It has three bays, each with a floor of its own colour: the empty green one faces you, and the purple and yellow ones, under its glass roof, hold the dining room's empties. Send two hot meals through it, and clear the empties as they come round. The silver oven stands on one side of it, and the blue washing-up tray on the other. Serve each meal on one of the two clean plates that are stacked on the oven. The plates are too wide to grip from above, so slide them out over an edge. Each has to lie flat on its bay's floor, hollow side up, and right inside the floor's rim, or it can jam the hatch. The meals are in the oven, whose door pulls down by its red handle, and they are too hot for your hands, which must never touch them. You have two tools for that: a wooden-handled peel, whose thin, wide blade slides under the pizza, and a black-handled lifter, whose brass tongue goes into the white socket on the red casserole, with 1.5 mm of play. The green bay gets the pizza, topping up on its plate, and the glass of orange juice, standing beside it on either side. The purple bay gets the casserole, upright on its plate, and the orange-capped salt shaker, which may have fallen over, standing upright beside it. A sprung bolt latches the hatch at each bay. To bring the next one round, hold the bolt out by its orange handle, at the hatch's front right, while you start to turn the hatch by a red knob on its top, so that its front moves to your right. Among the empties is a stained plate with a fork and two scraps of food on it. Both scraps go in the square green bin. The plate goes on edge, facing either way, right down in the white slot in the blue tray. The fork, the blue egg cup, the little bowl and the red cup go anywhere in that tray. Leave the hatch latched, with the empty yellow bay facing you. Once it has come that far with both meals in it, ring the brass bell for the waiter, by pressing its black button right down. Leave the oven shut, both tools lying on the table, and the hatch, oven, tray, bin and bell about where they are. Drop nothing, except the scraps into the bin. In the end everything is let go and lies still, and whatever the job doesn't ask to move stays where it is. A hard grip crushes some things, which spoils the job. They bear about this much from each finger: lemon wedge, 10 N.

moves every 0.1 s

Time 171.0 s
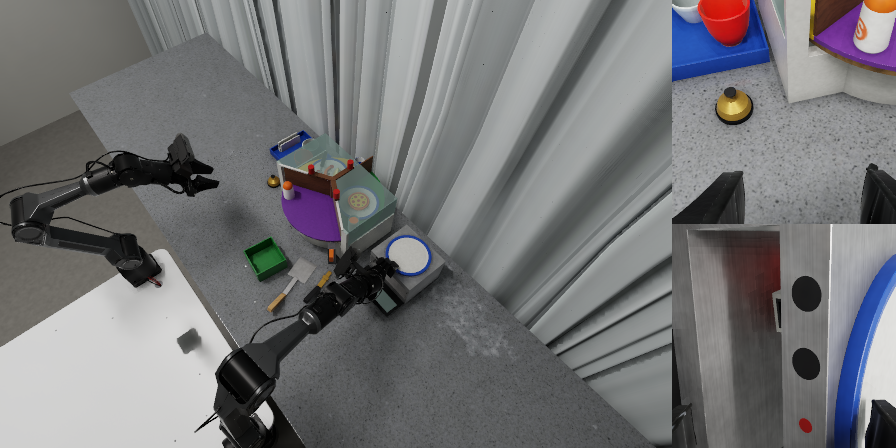C558 R537738363558560555547420537065 L418711424572561533543497410048

R507481500501499493500
R505479499502499494500
R503477498502500494500
R502477497502500495500
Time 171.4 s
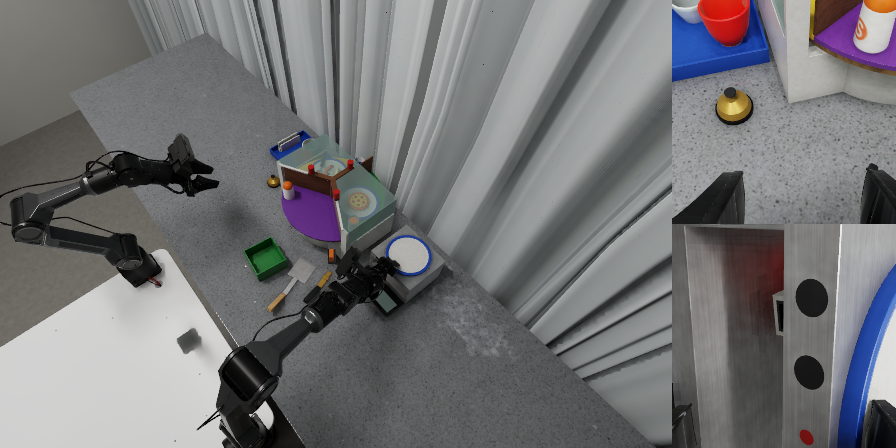C558 R538739363559559555546420538065 L418711424572561533543497410048

R502477497503500495500
R501476498503500496500
R500477497503500496500
R500478497503500496500
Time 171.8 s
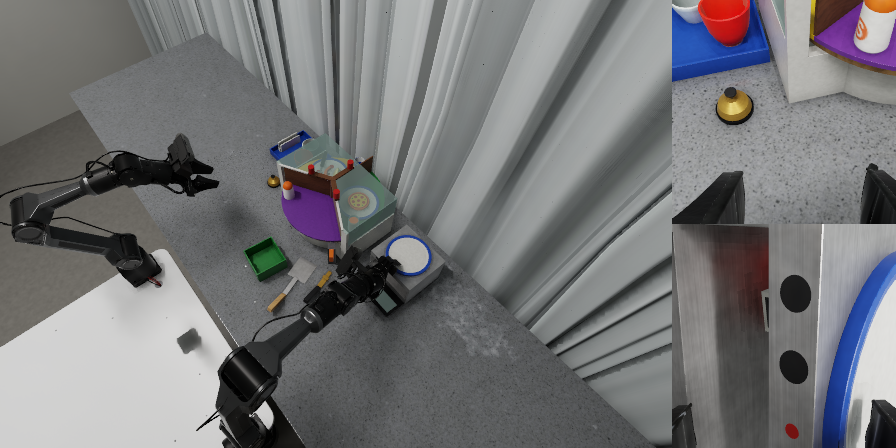C558 R538737363559558556544418537065 L418711424572561533543497410048

R500483497502500497500
R501490498
R501496499
hold
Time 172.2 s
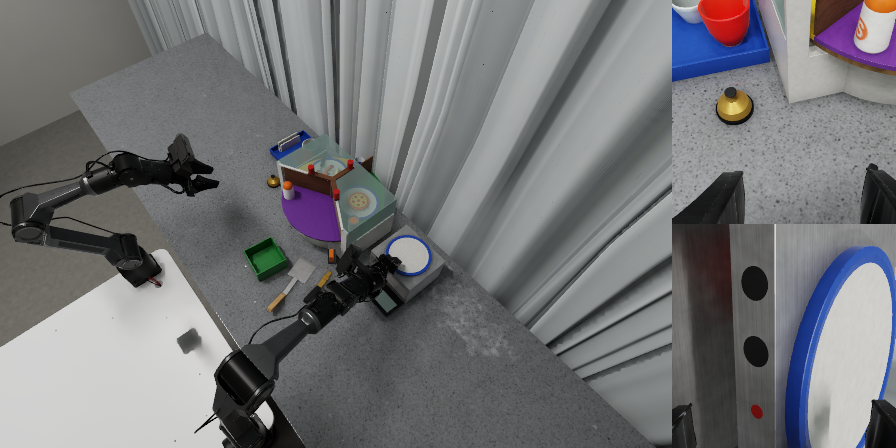C558 R538734363561556557543417536065 L418711424572561533543497410048

hold
hold
R508506506
R515511512
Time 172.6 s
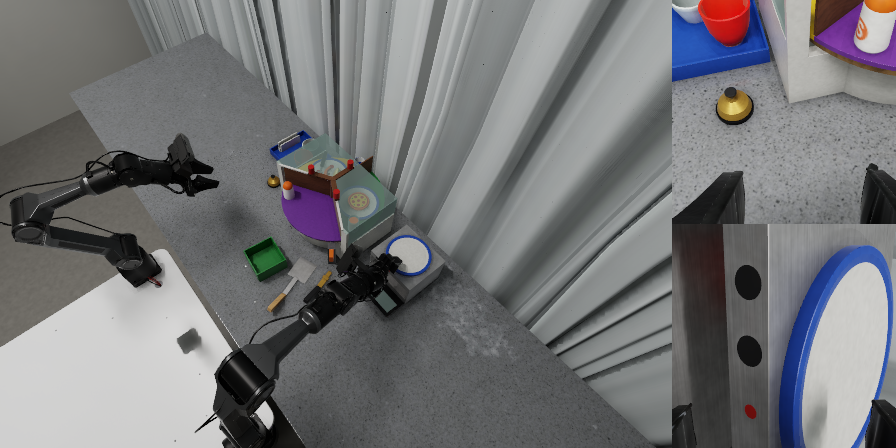C558 R539733364561555557542417536065 L418711424572561533543497410048

R517518513
R514524511
R507525506
R502524502
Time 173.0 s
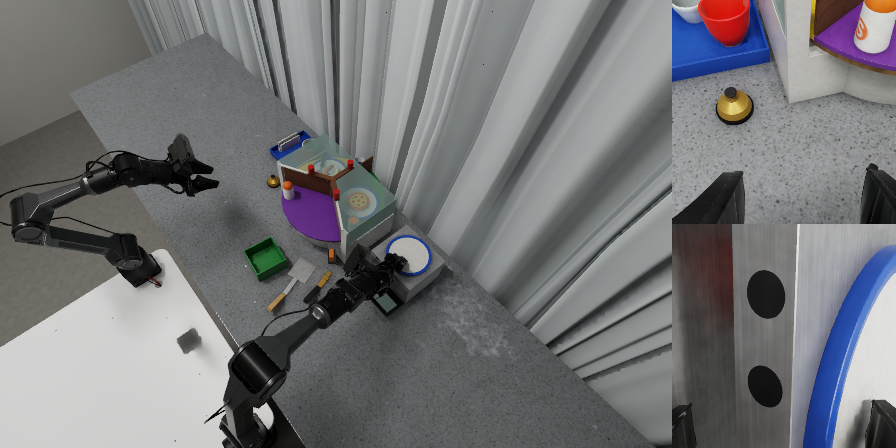C558 R543739366561555557542417537065 L418711424572561533543497410048

R494520495
R489519489
R483520484499500503500
R480520481497500504500
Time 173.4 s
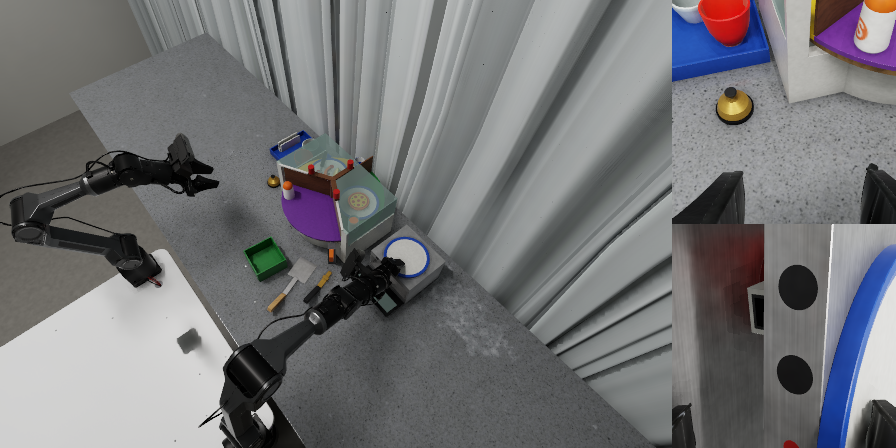C558 R541740364563551559539414534065 L418711424572561533543497410048

R480521480497500505500
R479522479497501505500
R482517482497500505500
R484512484497501505500
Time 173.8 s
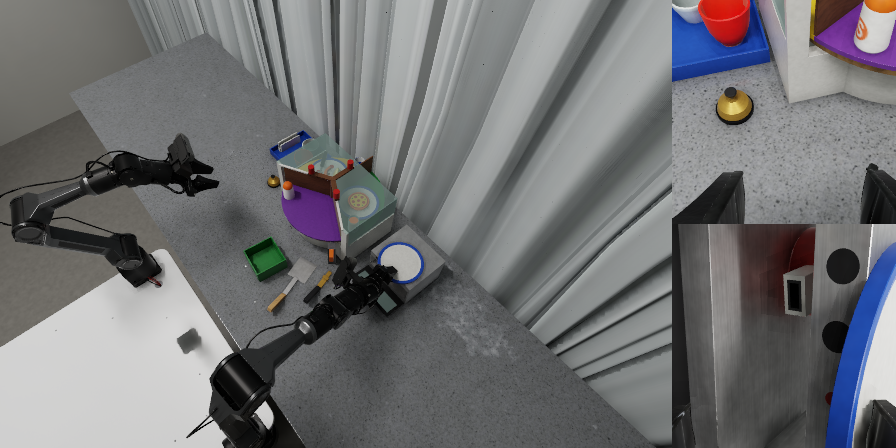C558 R536740359562552559539414534066 L418711424572561533543497410048

R489499489497501504500
R492488493498501504500
R496488495503500498500
R497491498508500492500
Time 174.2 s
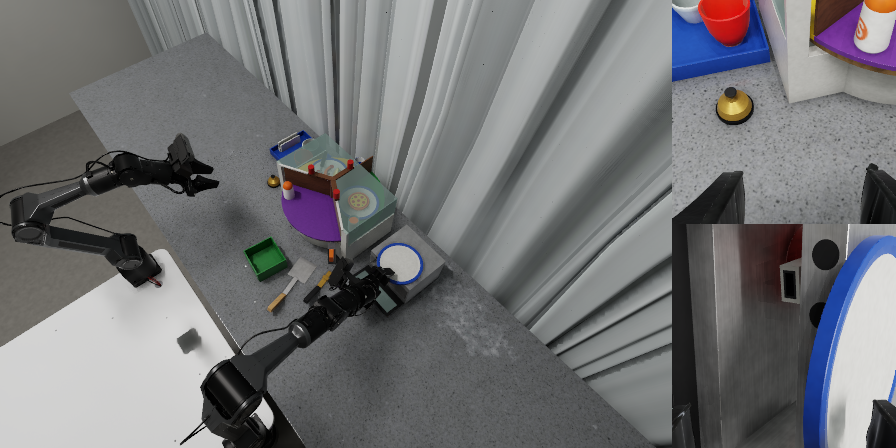C558 R533736356563551559539414534066 L418711424572561533543497410048

R498497498511499488500
R499500498513500487500
R498499499514500487500
R498496498514500486500
